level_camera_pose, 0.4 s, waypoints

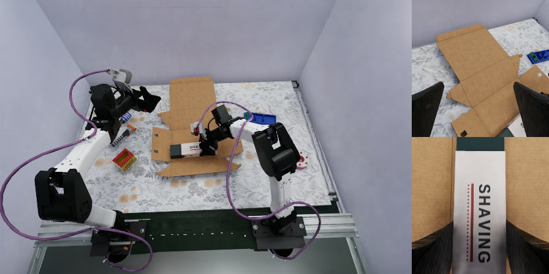R -30 881 482, -80 60 -10, -11 1 99, 56. L -226 646 592, 53 14 84, 84 -23 -49, 91. Camera 913, 0 85 53, 100 1 0
R493720370420560490489501599056 L444661398553514584584477451091

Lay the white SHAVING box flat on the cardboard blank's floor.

R493722371420559492489499599016
